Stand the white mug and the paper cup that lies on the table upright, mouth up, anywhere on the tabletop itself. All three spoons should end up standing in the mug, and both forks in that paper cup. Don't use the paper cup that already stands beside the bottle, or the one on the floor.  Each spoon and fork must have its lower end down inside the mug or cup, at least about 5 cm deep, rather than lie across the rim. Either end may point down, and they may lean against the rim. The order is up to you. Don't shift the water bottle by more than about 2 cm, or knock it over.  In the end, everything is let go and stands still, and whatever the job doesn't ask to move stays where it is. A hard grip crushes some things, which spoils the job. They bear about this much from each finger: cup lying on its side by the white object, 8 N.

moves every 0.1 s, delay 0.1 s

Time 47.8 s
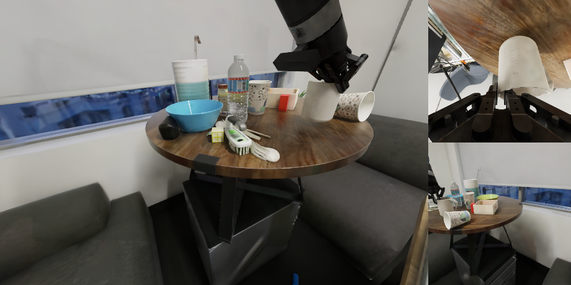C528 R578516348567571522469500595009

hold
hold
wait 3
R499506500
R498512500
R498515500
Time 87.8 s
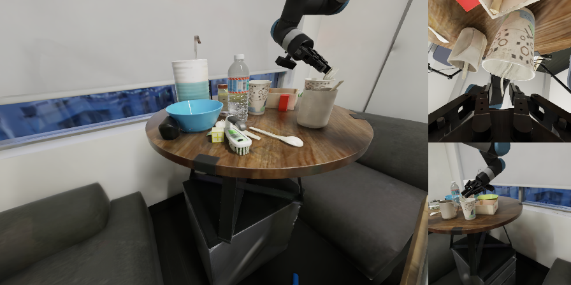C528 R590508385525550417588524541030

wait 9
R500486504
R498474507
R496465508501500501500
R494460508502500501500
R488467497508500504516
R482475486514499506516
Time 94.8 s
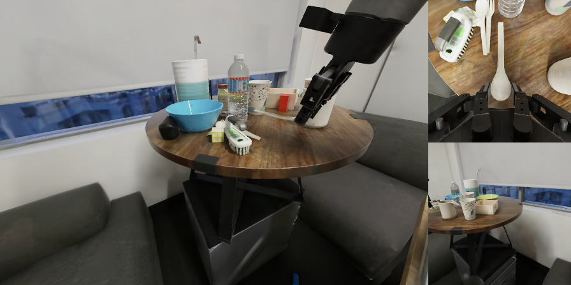C528 R547527328478594525575500566034

R499496502
R499498502
hold
hold
hold
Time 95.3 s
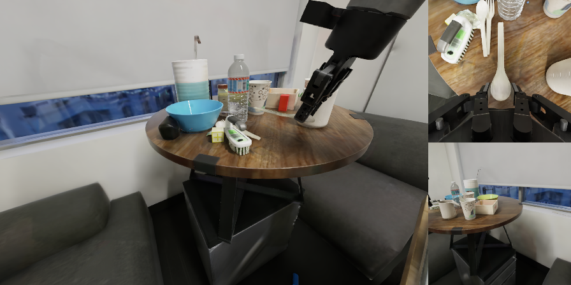C528 R547526328478594525575500566034

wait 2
R503490501493502496490
R506478502487503492490
R510460504478505486490
R513444506470507482490
R517435509465509479490
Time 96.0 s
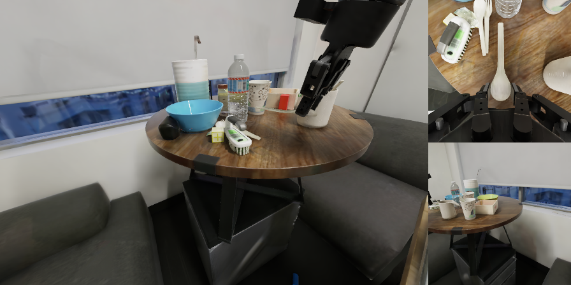C528 R548522330484597517577501564034

R521430511462510477490
R524431516460510476490
R527434520459510475490
R530438525459510475490
R531441529459510475490
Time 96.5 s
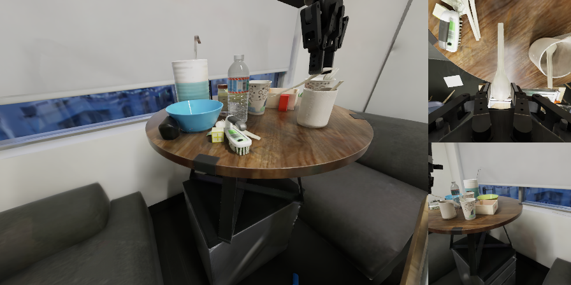C528 R554503334507597478583506555034

R532444533459510474490
R533446535458510474490
R532453534461510476490
R530460533463509477490
R527478530469508481490
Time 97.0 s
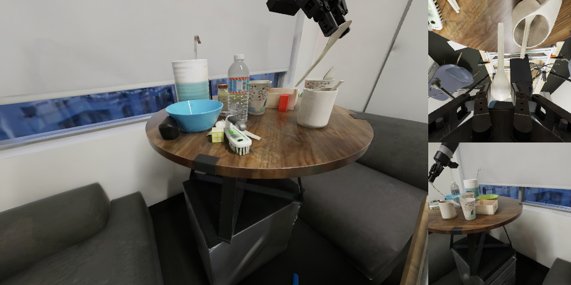C528 R563486344526575439590505543034

R524495528473506483490
R518517524480505488490
R512534521486503491490
R506548517491502494490
R502557515495501497490
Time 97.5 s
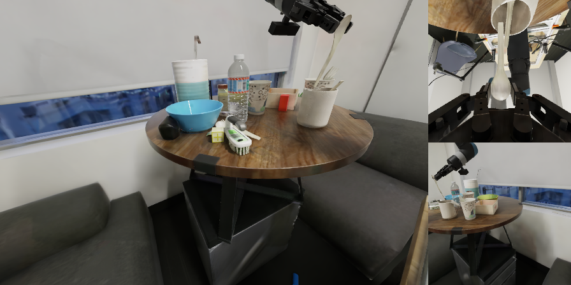C528 R570486352531552420593501536034

R499556513497500498490
R498553510
R499539506
R500526503
R501515501499500499516
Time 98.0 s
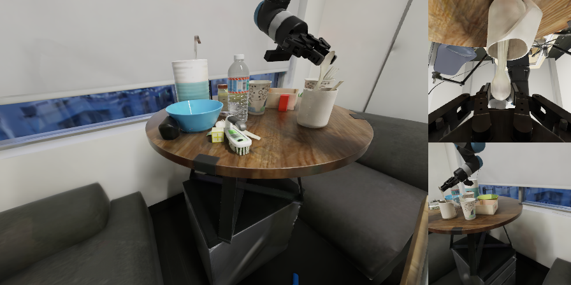C528 R569501356531549419593500536034

R501508499499500499516
R501505499499500499516
R501503499500500499516
R501501499500500500515
hold
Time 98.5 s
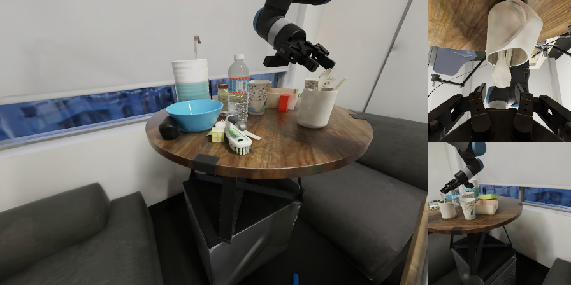C528 R569504356531548418593500536049

hold
hold
R500498500
R500498500
R500498500
R500498500
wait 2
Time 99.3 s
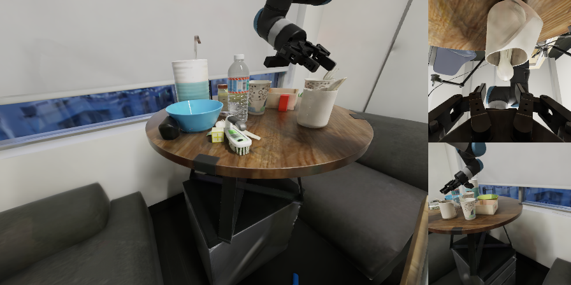C528 R570504356531548418593500536050

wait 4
R498489504
R497477507
R493467509501499501500
R491461510503499502500
R484468506510497506468
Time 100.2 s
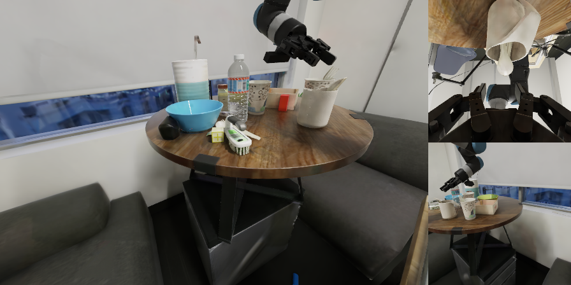C528 R569500357531549418593500536050

R478476500517495510468
R470491492525492515468
R464503486531490519490
R460512481536488521478
R458517478538487523493
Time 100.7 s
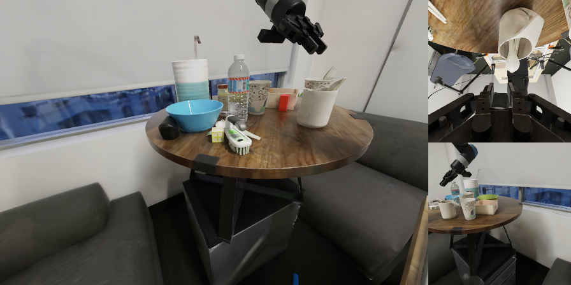C528 R562494357529567431591503541021

R457520476539487524500
R456522476540487524500
R456525475540487525500
R456527475540487525500
R456531475540487525500
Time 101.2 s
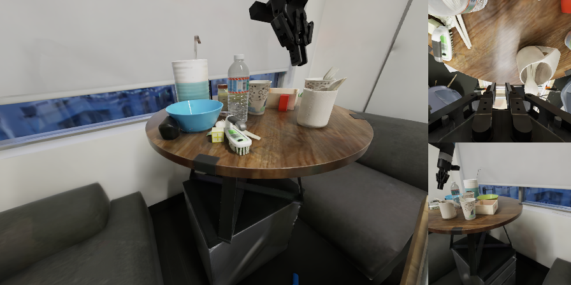C528 R549501351516594468584504555017

R456535474540487525500
R456544474540487524500
R456552473540487524500
R459558474538488523500
R461562475536488522500
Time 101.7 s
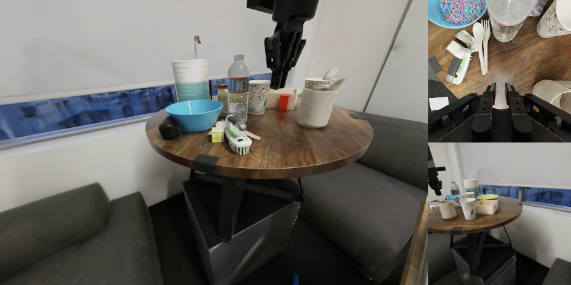C528 R536513344492599511575499566017

R468557478530490519500
R474551480526492515500
R483536485518494510500
R490524489511496506500
R495514493506498503500
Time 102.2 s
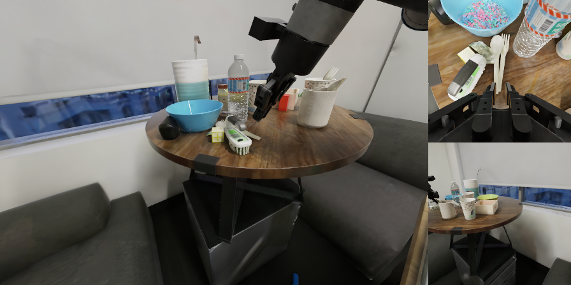C528 R526528338472588538569491572017

R498509496
R499506498
R500505499
R500503499
R500502499
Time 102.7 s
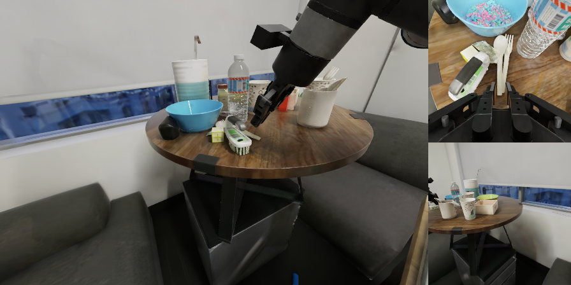C528 R525531337470586541568489572017

hold
hold
hold
hold
hold
hold
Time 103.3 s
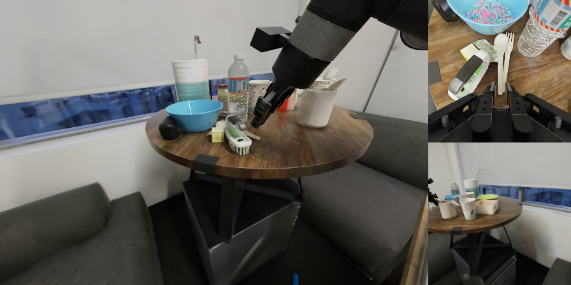C528 R525532337470586541568489572017

hold
R500498501
R497506505
R494514510500499501500
R492519512
R491523513
R492520511
R494517509
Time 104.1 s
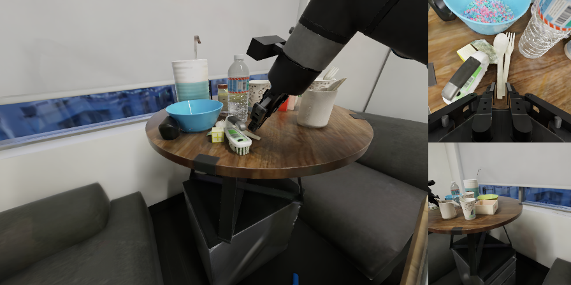C528 R524535339470586541568490573017

R496513507
R497510505
R498507503
R499505502
R499503501
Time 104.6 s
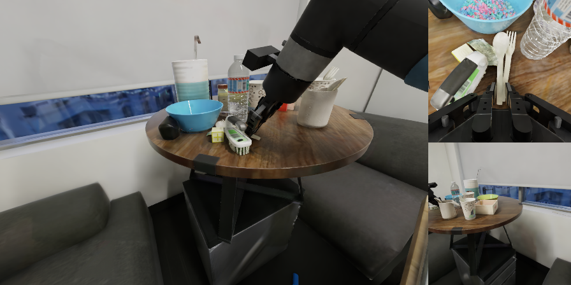C528 R522539341469586541568490573017

R499503501
R500502501
hold
hold
hold
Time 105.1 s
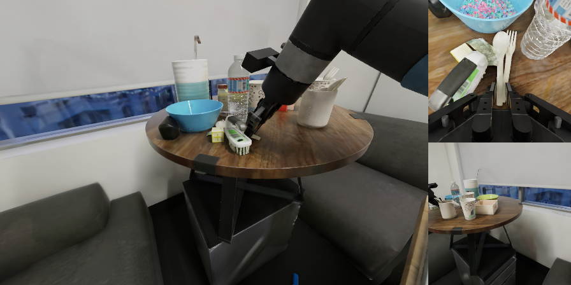C528 R522539341469586541568490573017

hold
hold
hold
R500500500
R500501500
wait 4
R500500500500500500483
R500500500500500500483
R500500500500500500483
hold
R500500499500500500490
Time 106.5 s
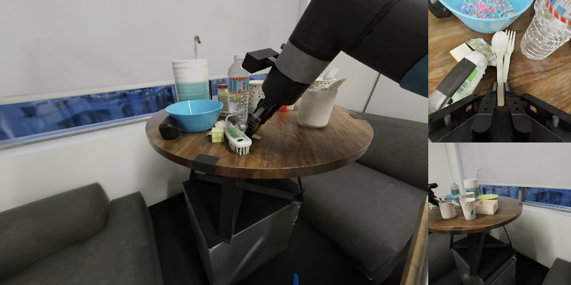C528 R522540341469586541568490573010

R500500499500500500490
R500500499500500500490
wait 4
R503495500
R506489501
R513477497
R518467492
R520463489
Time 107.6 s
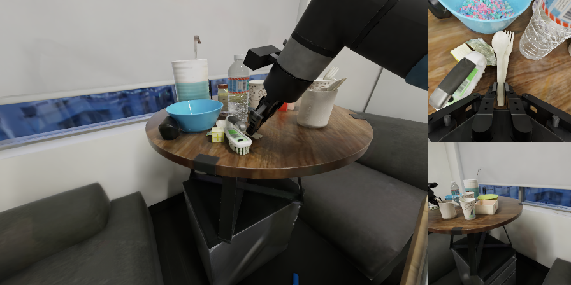C528 R524537341469586541568490573011

R521462488
R516472490
R511481494
R506489497
R503493499
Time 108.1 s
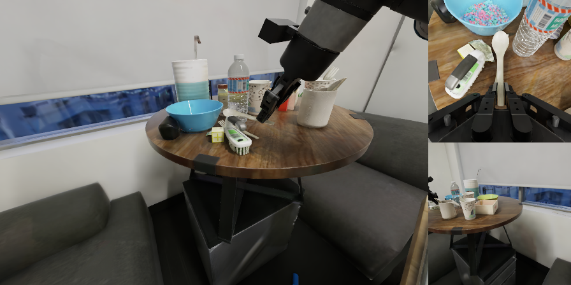C528 R528529338469586541568490573011

R502496500
R501497500
hold
hold
hold
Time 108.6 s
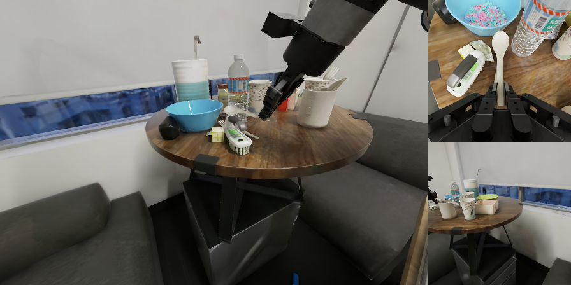C528 R529527338469586541568490573011

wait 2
R504489495493502495490
R509477489486504491490
R516458482477508486490
R522442476469511481490
R529432478464513478490
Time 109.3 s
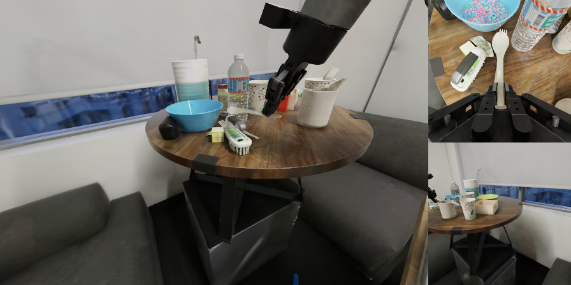C528 R531523335476592532569493572010

R536427481460514476490
R545427495458515474490
R553428507456516473490
R561431522455517473490
R566433534454517473490
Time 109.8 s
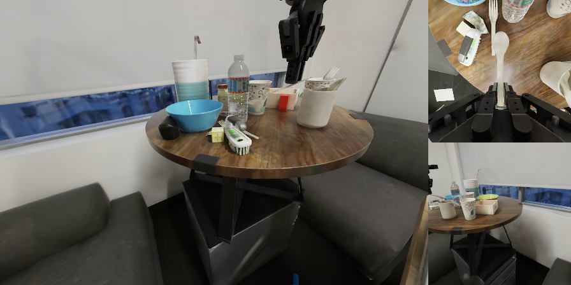C528 R541505332501600496578501563010

R569437542454517473490
R569441546455516473490
R564449546459515475490
R559456544462513477490
R548474540468511481490
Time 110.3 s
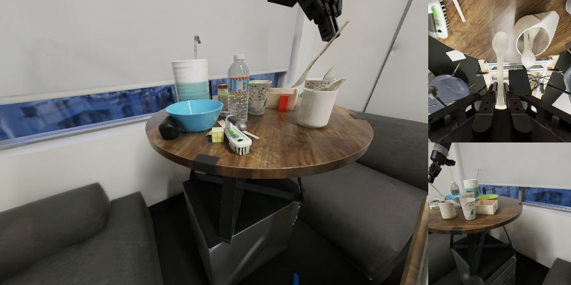C528 R561488344523583450588504547010

R539489536472510483490
R527512531479508487490
R518531527484506490490
R509548522490503494490
R503559519494502496490
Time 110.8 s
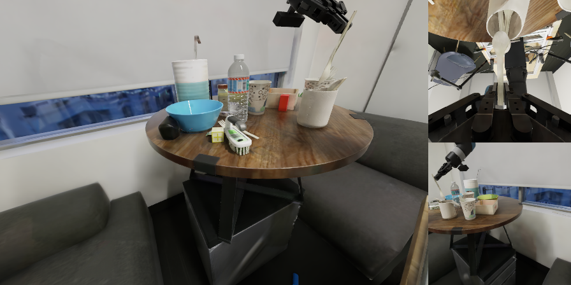C528 R572486354529562427593501537010

R500560516497501498490
R498557513
R499543509
R499529506
R500517503499500499520
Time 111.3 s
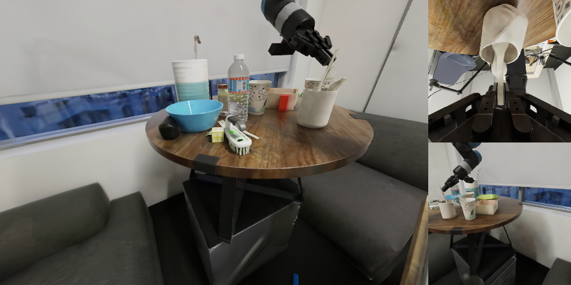C528 R572502358529559424593500536010

R500509502499500499520
R501506501499500499520
R501504501500500500520
R501503501500500500514
hold
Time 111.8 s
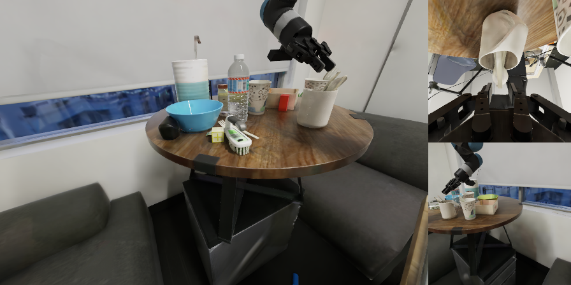C528 R572505359529558424593500536030

hold
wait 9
R498485503
R497472506
R493462508502499501500
R489457509504499502500
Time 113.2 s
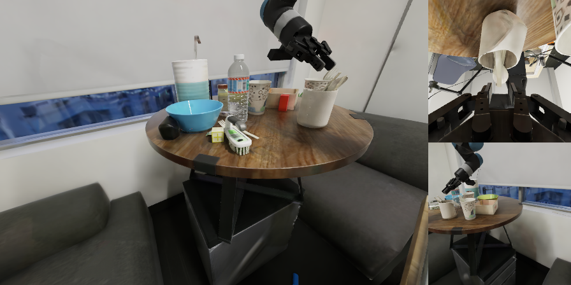C528 R572503360529558424593500536030

R478466503512497507489
R468478497519495511489
R455494488528493517489
R446507482535491521490
R439518477540490524500
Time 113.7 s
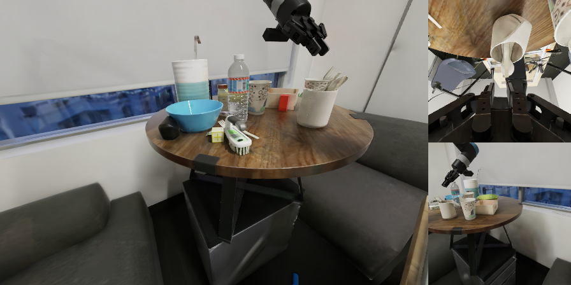C528 R566495360527570434592502539021

R435524474543489526500
R433530472544488527500
R433534471545488527500
R433545471545488528500
R433554470545489528500
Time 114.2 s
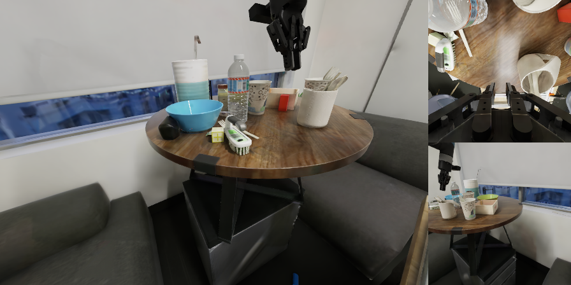C528 R547504353510596474586505551019

R438563472541490526500
R443568473538490524500
R453562477532492520500
R462555480526493516500
R475538485517496511500
